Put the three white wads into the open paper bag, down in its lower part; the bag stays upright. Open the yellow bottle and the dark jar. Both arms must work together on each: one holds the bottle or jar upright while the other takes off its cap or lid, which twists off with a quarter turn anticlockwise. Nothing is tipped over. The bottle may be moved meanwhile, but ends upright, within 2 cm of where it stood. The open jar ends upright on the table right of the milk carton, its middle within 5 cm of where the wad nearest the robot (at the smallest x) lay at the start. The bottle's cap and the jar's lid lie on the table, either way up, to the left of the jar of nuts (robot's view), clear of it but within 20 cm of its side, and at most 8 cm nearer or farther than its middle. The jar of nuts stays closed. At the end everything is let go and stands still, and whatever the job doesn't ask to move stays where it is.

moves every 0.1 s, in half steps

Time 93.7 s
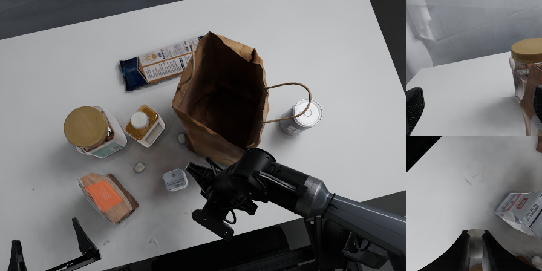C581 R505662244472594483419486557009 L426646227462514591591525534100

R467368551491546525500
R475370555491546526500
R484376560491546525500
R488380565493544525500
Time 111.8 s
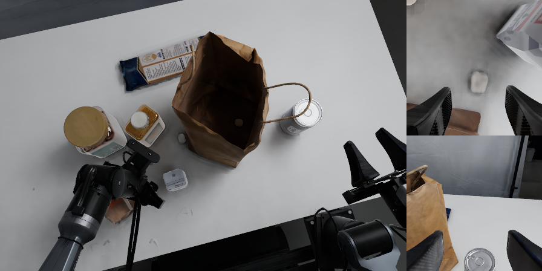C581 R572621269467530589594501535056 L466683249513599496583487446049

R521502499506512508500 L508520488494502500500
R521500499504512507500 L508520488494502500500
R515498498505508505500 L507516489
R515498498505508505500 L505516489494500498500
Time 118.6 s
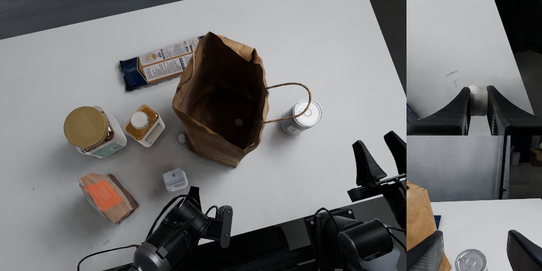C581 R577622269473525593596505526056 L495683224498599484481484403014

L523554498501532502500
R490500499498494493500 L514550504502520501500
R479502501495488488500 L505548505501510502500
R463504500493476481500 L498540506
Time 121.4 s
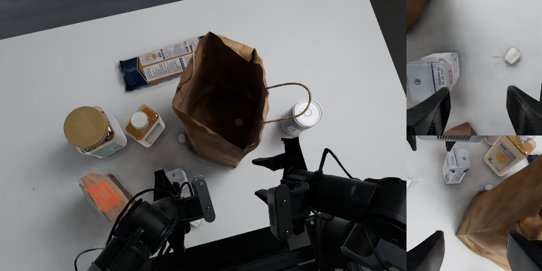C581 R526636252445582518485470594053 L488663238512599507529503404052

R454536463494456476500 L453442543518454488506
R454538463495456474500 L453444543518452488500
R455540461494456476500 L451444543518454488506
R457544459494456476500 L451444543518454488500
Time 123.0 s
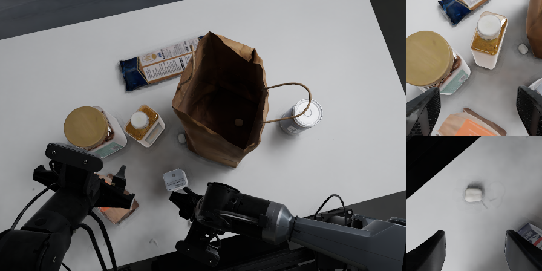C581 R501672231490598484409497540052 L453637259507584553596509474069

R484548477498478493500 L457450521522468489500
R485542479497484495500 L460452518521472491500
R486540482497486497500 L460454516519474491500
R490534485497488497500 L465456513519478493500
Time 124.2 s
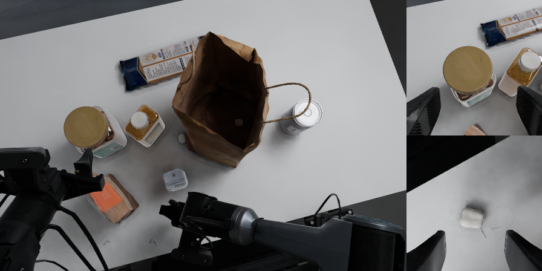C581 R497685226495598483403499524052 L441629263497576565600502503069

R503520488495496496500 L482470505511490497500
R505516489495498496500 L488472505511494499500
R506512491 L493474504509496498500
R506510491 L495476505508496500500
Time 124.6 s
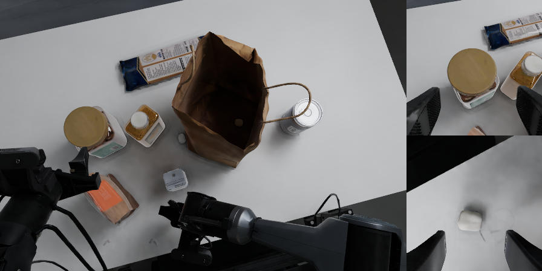C581 R497686226495598483403499523052 L440628263496575566600501505069

R506510491 L495476505508496500500
R508510492 L495478503508496500500
R506508493 L495482503506498500500
R505506495 L498486501
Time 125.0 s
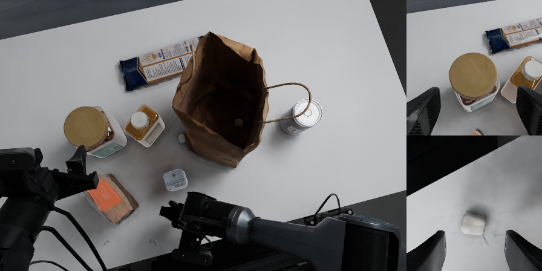C581 R497687225496598481403501523052 L439626264495573568600501507069

L499492502
hold
hold
hold
R501514498
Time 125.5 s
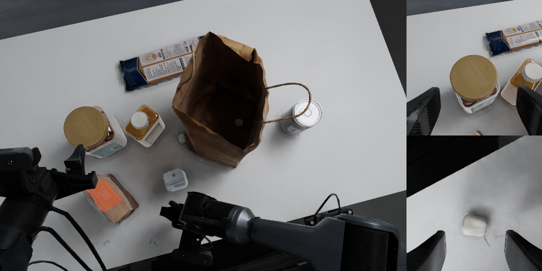C581 R498687225497598481403501523052 L439625264495573569600501507069

R502526499
R501524498
R499522498
R499520498
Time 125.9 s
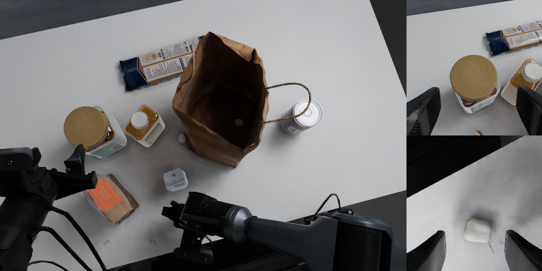C581 R498691225497598481403502523052 L439625264495573569600501507069

R499518498
R499518498
R497516497
R497514497
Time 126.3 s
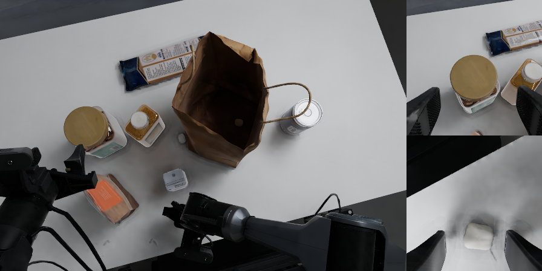C581 R498694224497598481403502523052 L439625264495573569600501507069

R499514498
R499514498
R498510499502500501487
R498506499502500501487
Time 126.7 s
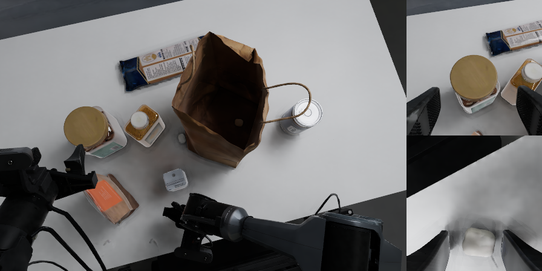C581 R498696224497598481403501523046 L439625264495573569600501507069

R500502500500500500493
hold
hold
hold
R499500502500500500470
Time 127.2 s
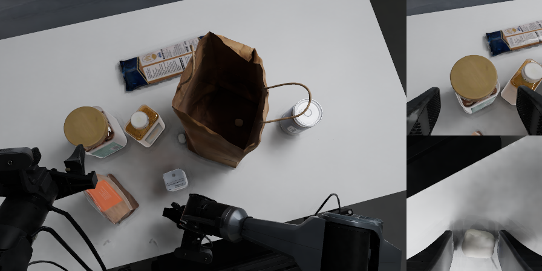C581 R498696224497598481403501522032 L439625264495573569600501507069

R499500502500500500470
R500500500500500500484
R500500500500500500490
R500500500500500500490
R500500500500500500490
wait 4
R499476504500502500507
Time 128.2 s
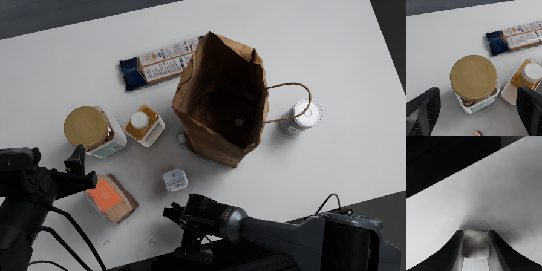C581 R498697224497598481403501522020 L439625264495573569600501507069

R500452506
R491416525500514506500
R482384543501526511500
R479370563500538515500
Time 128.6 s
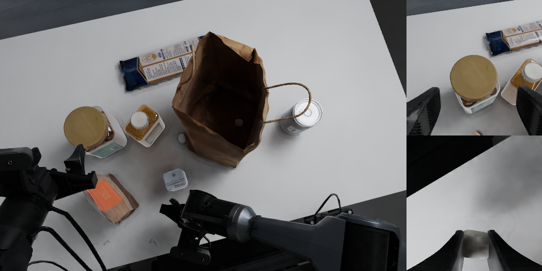C581 R496685227492598481405498530020 L439625264495573569600501507069

R480368573497544518500
R487372577497546518500
R491374578497546520500
R494376575496546522500
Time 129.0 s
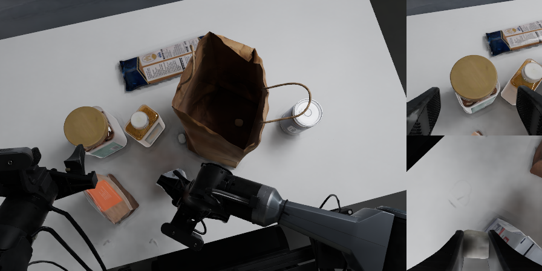C581 R493666239477596484415489552020 L439625264495573569600501507069

R498378574494546523500
R503380573494546523500
R505380574493546525500
R509382573493546525500
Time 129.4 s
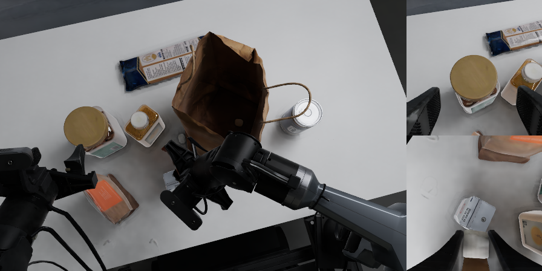C581 R492649252462592489433481571020 L439625264495573569600501507069

R513384574493544525500
R516396569494540523500
R518406563494538523500
R521416562494534521500
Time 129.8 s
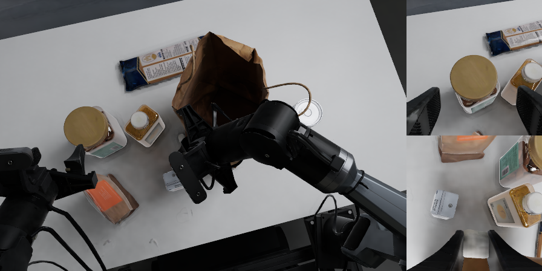C581 R494635264450586496452476585020 L439625264495573569600501507069

R523422560492534521500
R528432566493534517500
R531440569494534515500
R536456574492532512500
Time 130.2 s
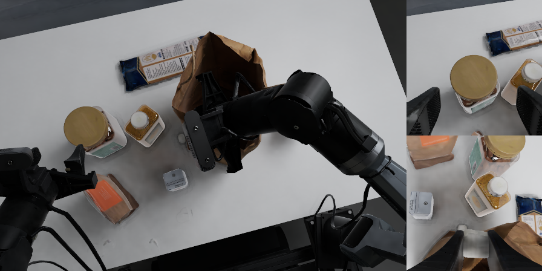C581 R497628274444583502468476592020 L439625264495573569600501507069

R538468575493532511500
R540486575492530506500
R540502575489530503500
R533524569487524501500
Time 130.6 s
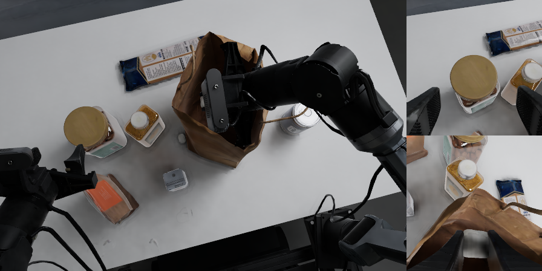C581 R503625286441581509485478596020 L439625264495573569600501507069

R527540559485520496500
R516556542486510492500
R505568526488502491500
R502574515489496489500
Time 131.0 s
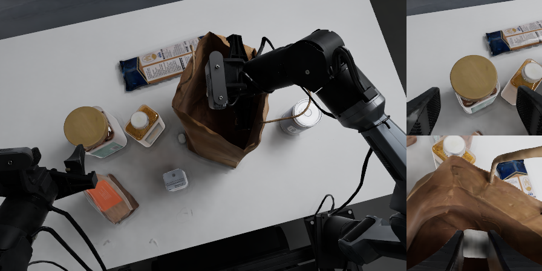C581 R506636294447584505491488599020 L439625264495573569600501507069

R503580511489492487500
R504580509495488482500
R505580505498484477500
R505578504499488473500
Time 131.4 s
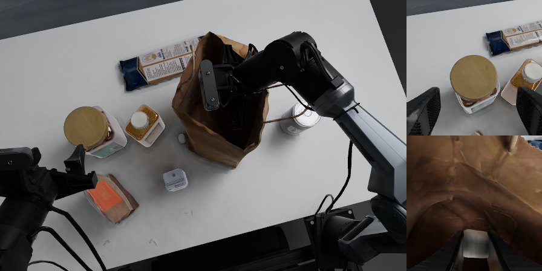C581 R506650295455589498484494598020 L439625264495573569600501507069

R506576502500492471500
R514564504498508468500
R523550508498524468500
R535538509503534468500
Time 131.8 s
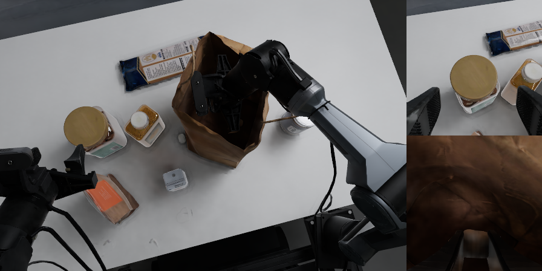C581 R508662295471596498487498599020 L439625264495573569600501507069

R543532508507536467500
R551532504510534463500
R555532505514532462500
R553530510522530465500
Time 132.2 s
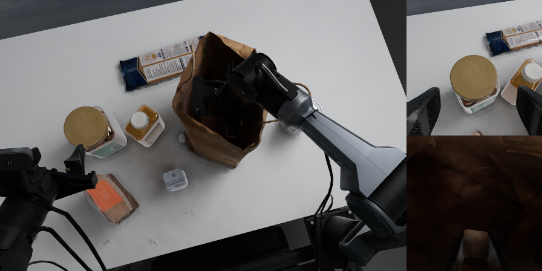C581 R515668295489599505502496600020 L439625264495573569600501507069

R550530514528528466500
R539536515530528473500
R527540514532526482500
R520544503518520486500
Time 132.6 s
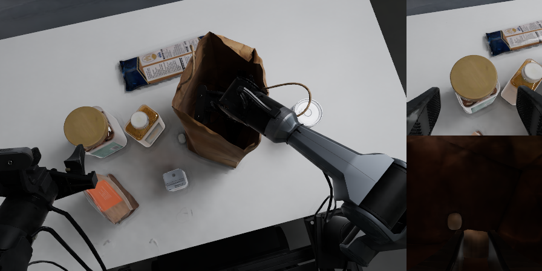C581 R523676295510598519516480597020 L439625264495573569600501507069

R514542495505516491500
R509530496498510493500
R510524492494508492500
R511520489490508491500
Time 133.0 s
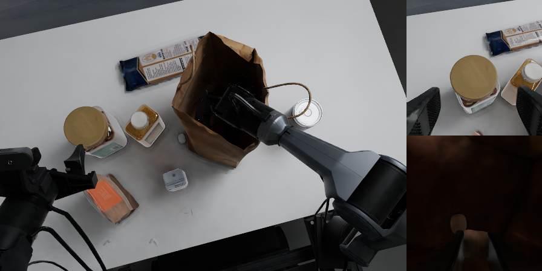C581 R525682294515597517519480596020 L439625264495573569600501507069

R511516489490508491500
R511512489490508491500
R511508491492508492500
R511508491492508490500
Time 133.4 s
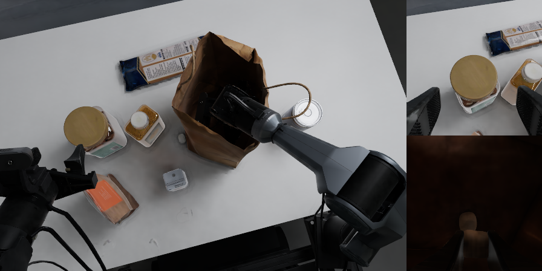C581 R526685292519597512520484597020 L439625264495573569600501507069

R508504494496506493500
R508504494496506493500
R508504494496506493500
R507502496496506493500
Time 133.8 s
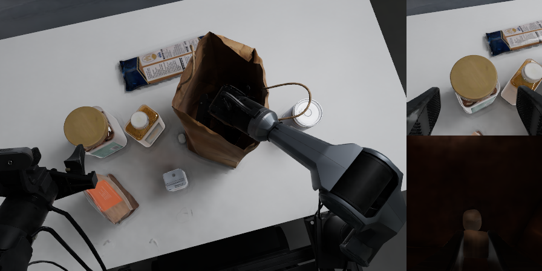C581 R527687291524597508522487597020 L439625264495573569600501507069

R505498497497506495515
R502494499501504498515
R500492500501504498509
R500492500
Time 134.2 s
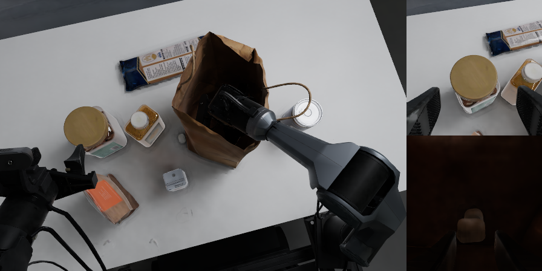C581 R528688291525597507522487597034 L439625264495573569600501507069

R502492501
R502494501
hold
hold
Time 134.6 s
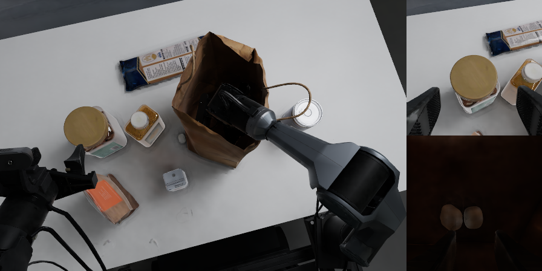C581 R528687291526596506524487596034 L439625264495573569600501507069

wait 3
R492490508506496508500
R486478515511494513500
R476458527521488520500
R471444540530484527500
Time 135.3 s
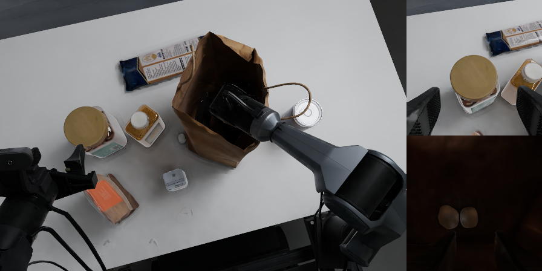C581 R526683292520597512523484596034 L439625264495573569600501507069

R471432538524480525500
R475426531513478520500
R473432515495476519500
R468438504481474524500
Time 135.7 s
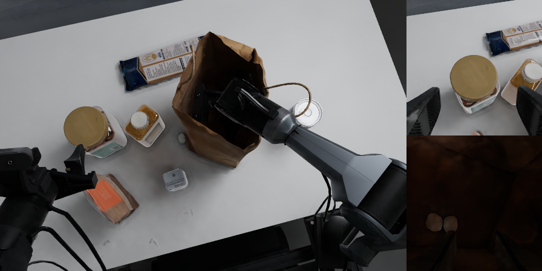C581 R521673297507598519513481597034 L439625264495573569600501507069

R464448494476474529500
R459454491476472533500
R454458496482470536500
R451458499485468539500
